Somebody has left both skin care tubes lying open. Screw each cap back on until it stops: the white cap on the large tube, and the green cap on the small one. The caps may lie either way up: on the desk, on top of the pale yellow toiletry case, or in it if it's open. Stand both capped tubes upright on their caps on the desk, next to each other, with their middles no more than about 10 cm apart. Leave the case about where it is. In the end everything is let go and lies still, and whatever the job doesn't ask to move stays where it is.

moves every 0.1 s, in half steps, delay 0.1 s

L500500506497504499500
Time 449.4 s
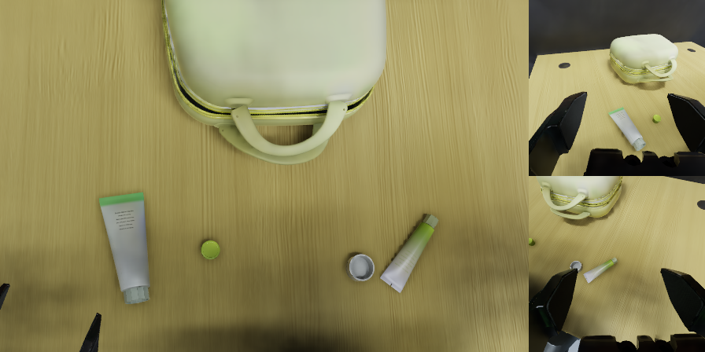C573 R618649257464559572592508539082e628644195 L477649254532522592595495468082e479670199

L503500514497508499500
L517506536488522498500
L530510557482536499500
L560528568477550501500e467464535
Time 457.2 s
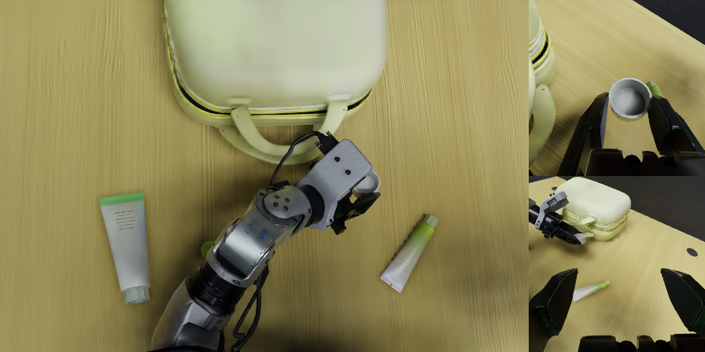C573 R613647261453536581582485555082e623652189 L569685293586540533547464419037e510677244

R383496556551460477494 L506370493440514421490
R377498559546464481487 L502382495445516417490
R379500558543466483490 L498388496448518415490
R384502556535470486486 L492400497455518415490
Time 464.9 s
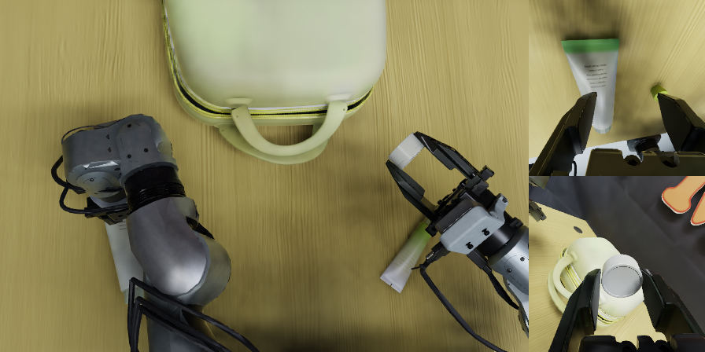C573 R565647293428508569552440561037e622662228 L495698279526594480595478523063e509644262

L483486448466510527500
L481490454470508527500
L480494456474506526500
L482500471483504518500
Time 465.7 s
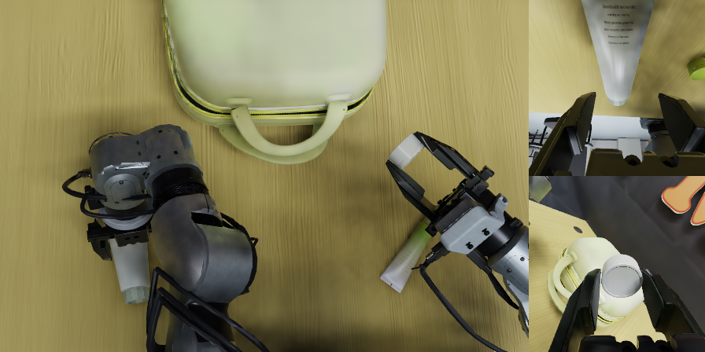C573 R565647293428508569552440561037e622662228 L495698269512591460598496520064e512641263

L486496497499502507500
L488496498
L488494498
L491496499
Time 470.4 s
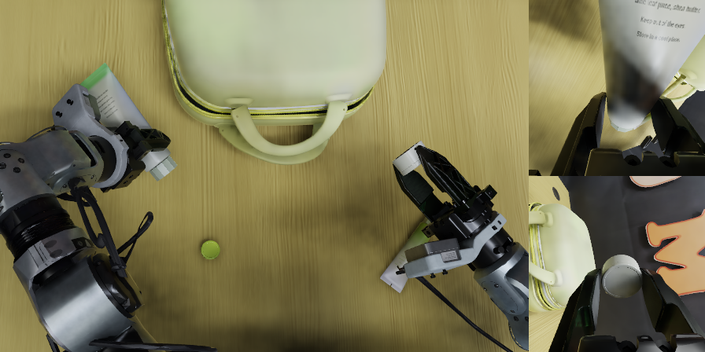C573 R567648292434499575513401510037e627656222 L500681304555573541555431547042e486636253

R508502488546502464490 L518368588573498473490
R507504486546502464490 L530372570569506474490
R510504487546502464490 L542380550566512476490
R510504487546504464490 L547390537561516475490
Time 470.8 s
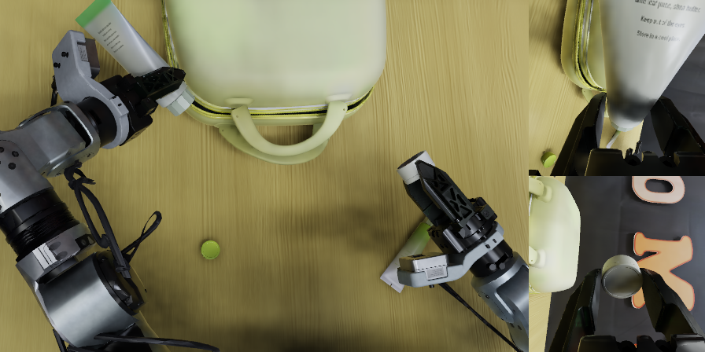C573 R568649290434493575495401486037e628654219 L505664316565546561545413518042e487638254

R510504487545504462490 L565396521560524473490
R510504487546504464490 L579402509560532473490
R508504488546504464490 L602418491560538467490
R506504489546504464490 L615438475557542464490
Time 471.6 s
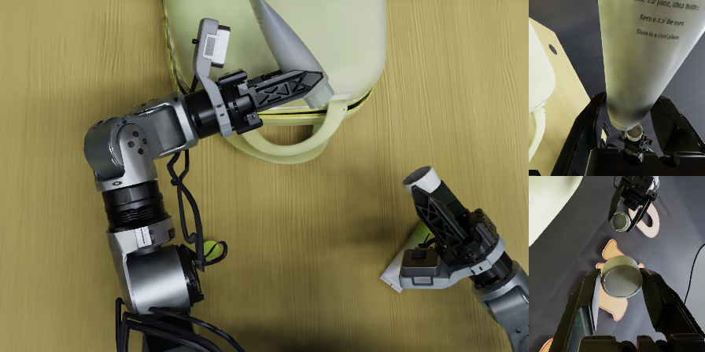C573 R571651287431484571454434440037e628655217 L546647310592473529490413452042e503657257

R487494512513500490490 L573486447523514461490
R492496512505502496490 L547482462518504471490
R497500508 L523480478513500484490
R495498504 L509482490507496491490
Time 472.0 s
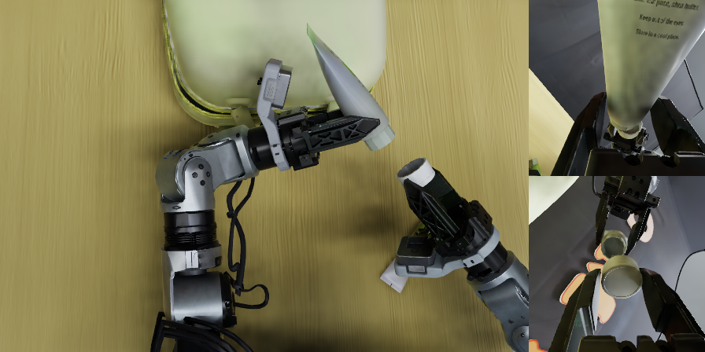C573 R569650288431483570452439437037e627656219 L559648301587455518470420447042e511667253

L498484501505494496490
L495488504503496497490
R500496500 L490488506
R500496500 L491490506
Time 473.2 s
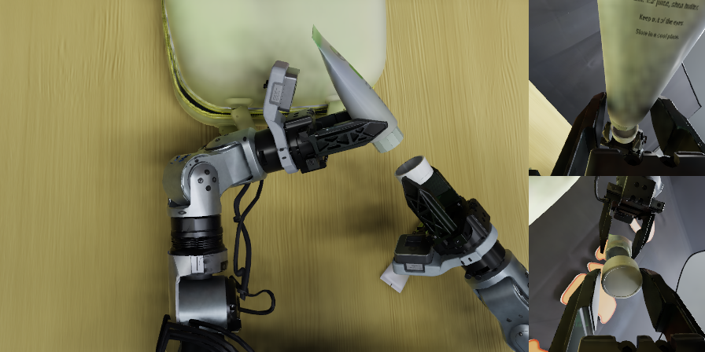C573 R568650289431483570451439437037e627657219 L559646301586452518469423445042e513668253

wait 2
R490510497509510511490
R480520497518520523490
R473516509513516516490
R474506521504506500490
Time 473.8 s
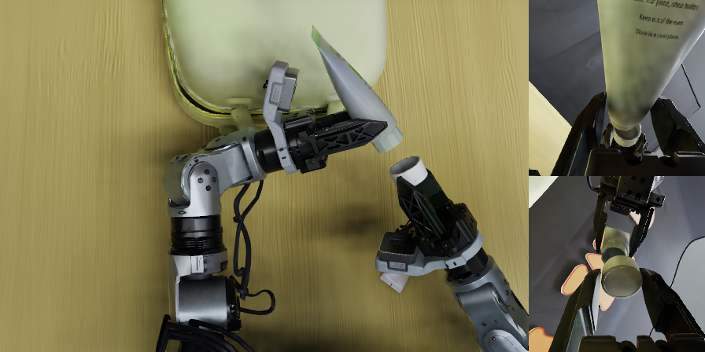C573 R566651289440469574453439437037e622665220 L559646301586452518469423445042e513668253

R477500524
R482504520
R485506517
R485504517
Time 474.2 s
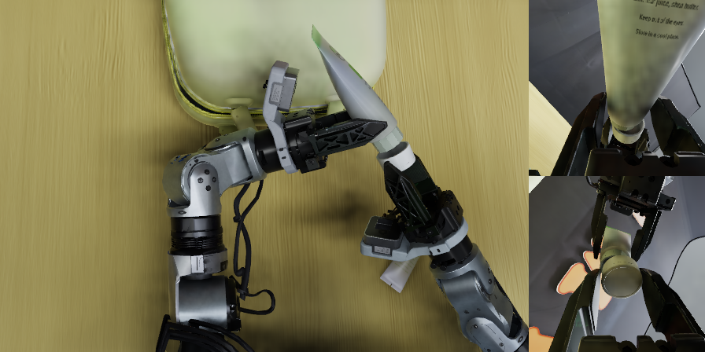C573 R563649293439470574451441436037e619667224 L559646301586452518469423444042e513668253

R485502517e498492527
R483498516e499490529 L504504498
R483500511 L504504498
R486500512 L505504496
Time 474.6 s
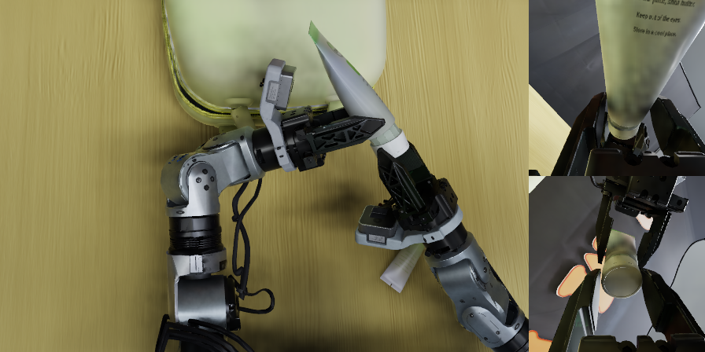C573 R561648296440471574451440437037e619666228 L558645302585451520470424443041e513668253

R488498507484490519490 L505502496
R493498503470482538490 L505502496
R496498502462476550490 L504502494
R496498500459474553490 L504502494
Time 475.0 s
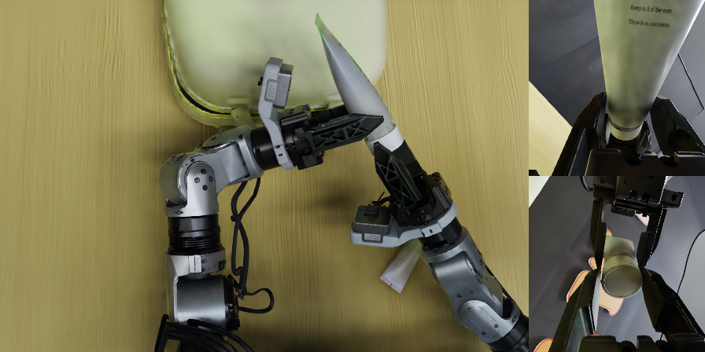C573 R560648297439470573468425442037e617667229 L558645302585452520470423443041e512668253

R496496500459474553490 L506502493
R496496500459474553490 L506502493
R496496500459474553490 L504502494
R497496499459474553490 L505502491
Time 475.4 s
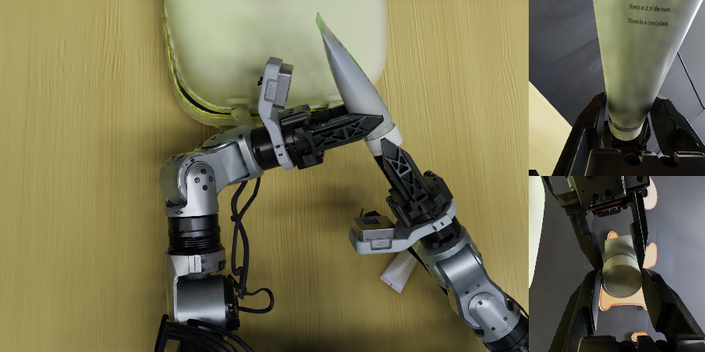C573 R559648297438468572502408461037e617668229 L558645302585452520470423443041e512668253

R498496501459474553490 L506502493
R498496501459474553490 L503502497
R498498501459474553490
R500498500459474553490
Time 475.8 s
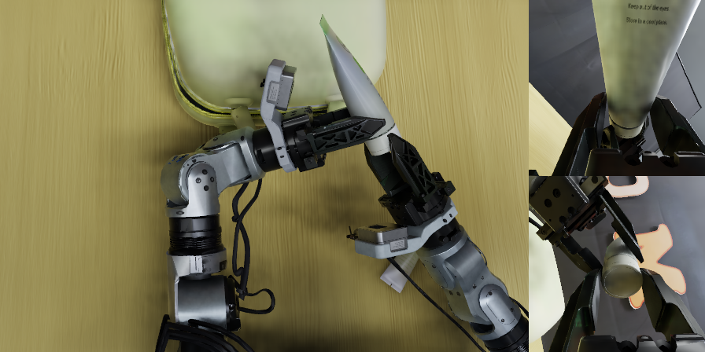C573 R559648297438466570532407483037e615670228 L558646301585452519469423444041e513668253

R501498502459474553490
R501496502457474554490
R501498502458474556490
R501498502458474556490
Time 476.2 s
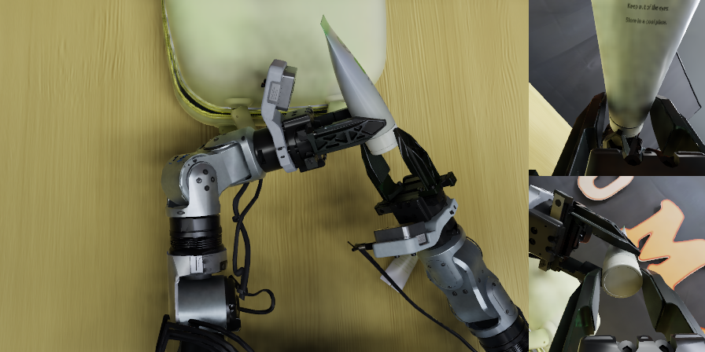C573 R559648297439463570563424515037e613672228 L559645301585452519469423444041e513668253

R503498501459474553490
R503498501459474553490
R503498501460474555490
R501498502460476555490
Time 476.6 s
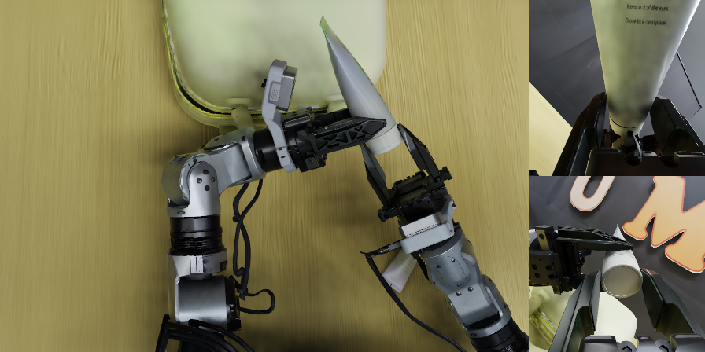C573 R559648297440461570579454541037e611674227 L559646301586452519469423444040e513668253

R501498502460476555490
R501498502457474554490
R501496502457474554490
R503498501458474556490
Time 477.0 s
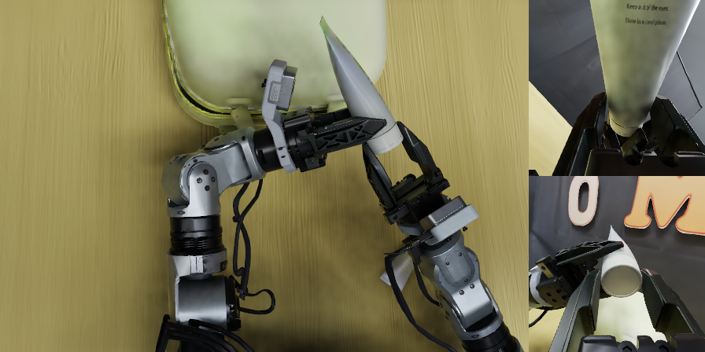C573 R559648297442460571579492560037e609676225 L559646302586452519469423444040e513668253

R503498501458476556490
R500500500500500500490 L500500500500500500490
R500500500500500500490 L500500500
hold
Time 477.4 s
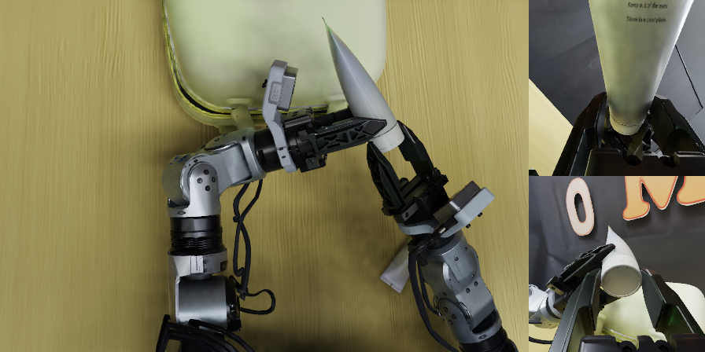C573 R559648297443460572576507565036e608677225 L559646301586452519469423444040e513669253

R499504503493498509490 L501504502
hold
hold
R499502503490494513490
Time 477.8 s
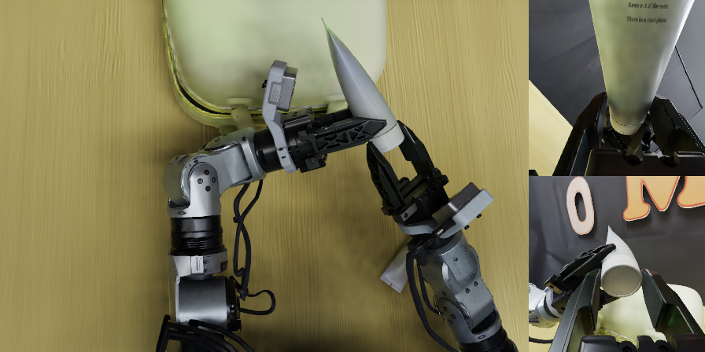C573 R559648298443461572575511565036e608677225 L559646301586452519470423444040e513669253

R499502503481490523490
R497500503477486529490
R500500500500500500490
R500500500500500500490 L499494498
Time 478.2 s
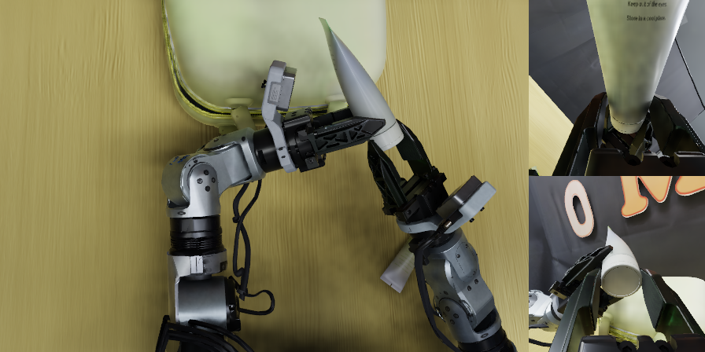C573 R559649298444461573571523567036e607677225 L559647302586454520471422444040e513669253

L497496499
hold
hold
R498502501493496509490
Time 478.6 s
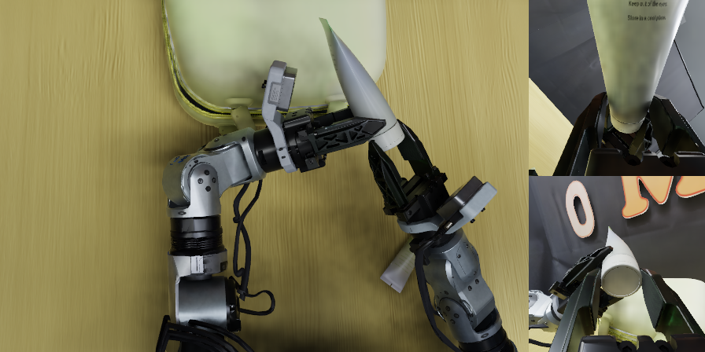C573 R559648298443461573571521567036e607677225 L559647302586453520471422444040e513669253

R500502500487494516490
R500502500488494513520
R500498500495496509520 L500494500
R500500500499500503516 L500496500
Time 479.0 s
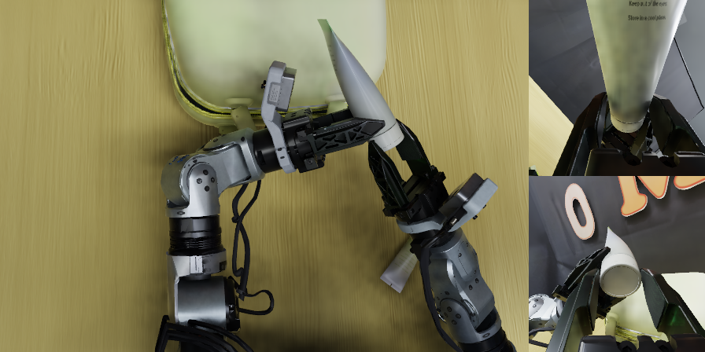C573 R560649298444462574568530567046e607677225 L559647301586453518469422445040e513669253

L499500509500494504490
R497498497 L497502508500496504490
R497498497 L498502505
R497498497
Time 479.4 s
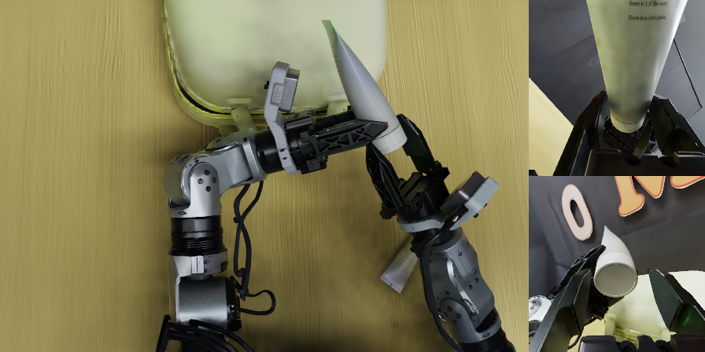C573 R560649299445462574568531566055e607677224 L559647301586453519470422445040e513668253

R501502493 L494502507
R506504487 L489504509
R521518468 L468532506508482510490
R534526452500500500500 L451560501516466519490
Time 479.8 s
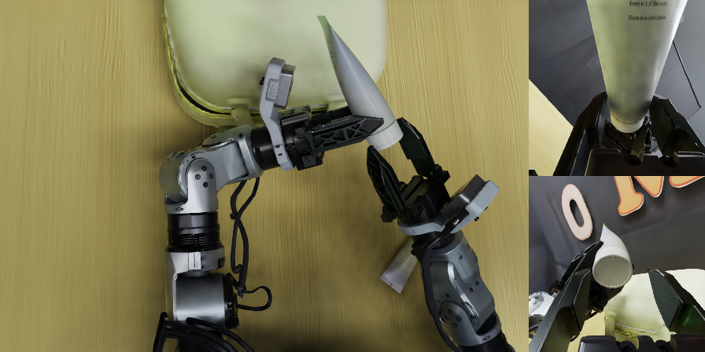C573 R561651296445462574568532566055e608677220 L557648302586453520471422444040e510670250

R548554453476520499500 L429582485536450535490
R551574460456536498500 L417588477550444549490
R550590464439548494500 L418592464559450560490
R547596466436550491500 L424590457562458568490
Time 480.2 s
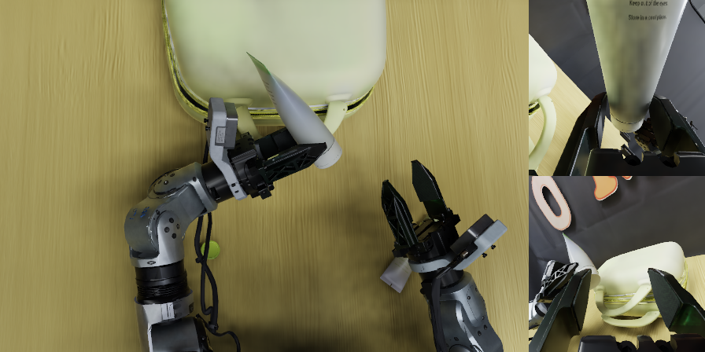C573 R572665289461484591579545542055e609676207 L542666298587469539511435425040e504680237

R544600459433550488500 L423592460559468575490
R543604452430552487500 L424598466553472582490
R546602443430550483500 L419604498538466584490
R545600434430550481500 L417610523525456583490
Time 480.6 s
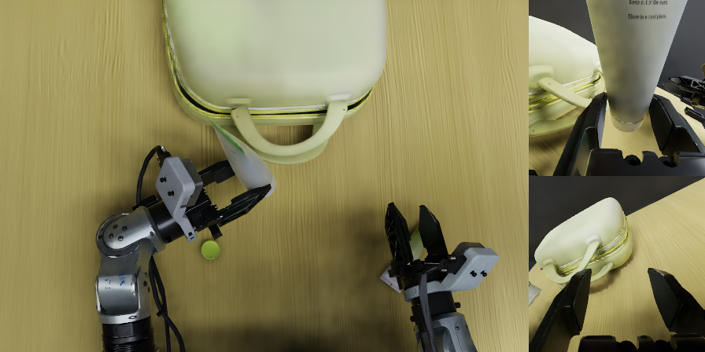C573 R581682281494525597589546493055e607676199 L528683293586496551548474416040e497683225

R545592430429548479494 L417600557508442568490
R543584426429548479494 L420594574498432553490
R539570441442536480500 L438576560494446533490
R534560456455528484500 L455564538496464521490
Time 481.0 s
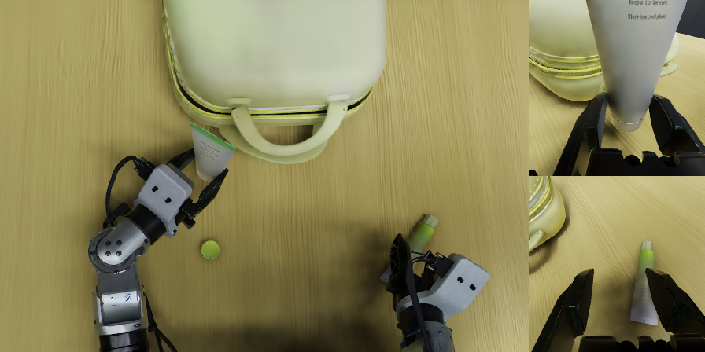C573 R588696271525559577584525453050e601679199 L516697304561519577579496439040e497684222

R525544477471516488500 L474544515496482512490
R513530490485506495500 L484532504497492508490
R505518496493500499500 L490518497499496507490
R500510496e491502495 L492512497
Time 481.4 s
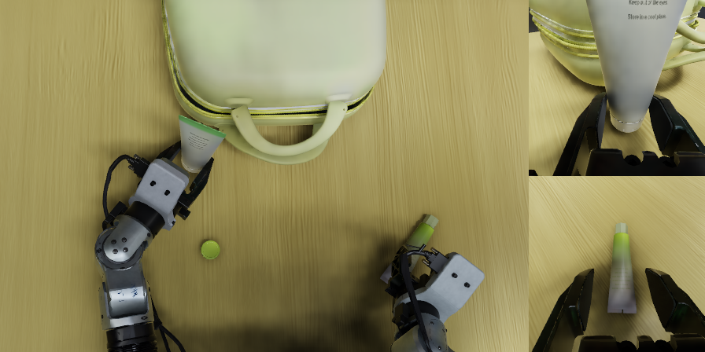C573 R592701269533566568582516444050e599680201 L513702306555522581583498444040e499684223

R498506496 L494508496
R498506494 L494508496
R498504496 L494508496
R498504494 L494506496
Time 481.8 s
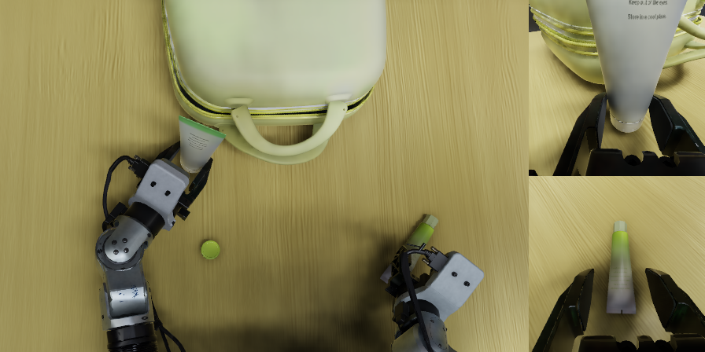C573 R592702269533567567581516444050e598680200 L513703306554523581583499445040e499684223

R497502497 L497504497
R497502497
hold
hold
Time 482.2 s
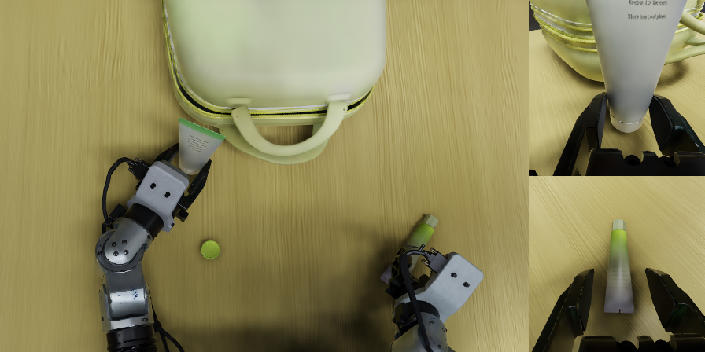C573 R592702268533567567582515444050e598680200 L512703305553523581584500445040e499685223

hold
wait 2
L498502501
L498506501
L498510501
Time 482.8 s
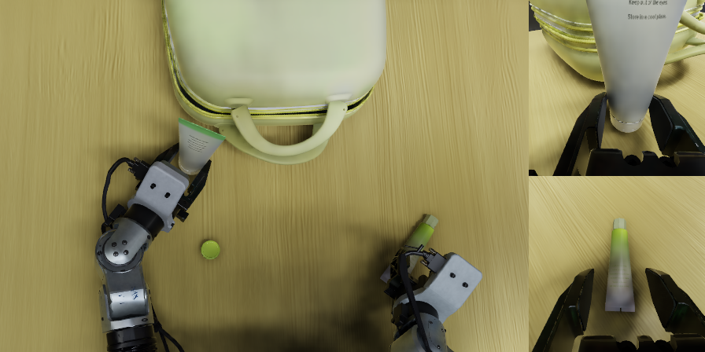C573 R592702268533567567582515444050e598680200 L512703305553523581584500445040e499685223

L500508500
L501506502
L501506502
L503508501
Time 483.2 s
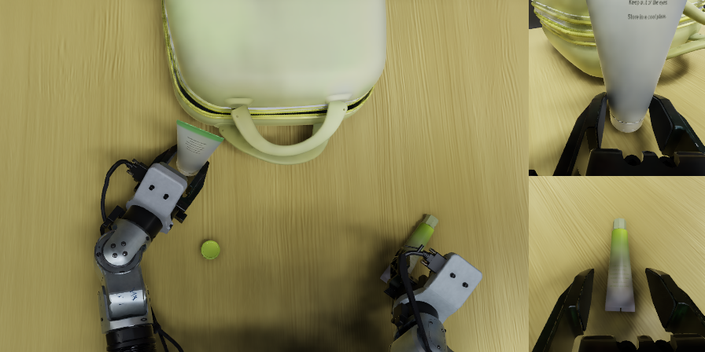C573 R592702268533567567582515444050e598680200 L512705305553524582584500446040e499685223

L503506501
L503504503
L503506503
L503508503
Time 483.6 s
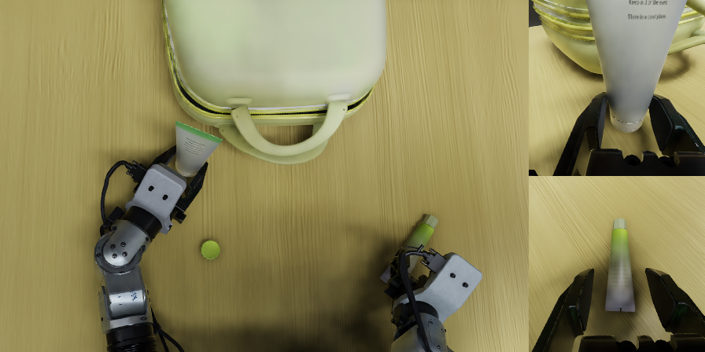C573 R592702268533567567582515444050e598680200 L512706305553523582584500446040e499685223

L504508500
L504510498
L504512498
L504516498
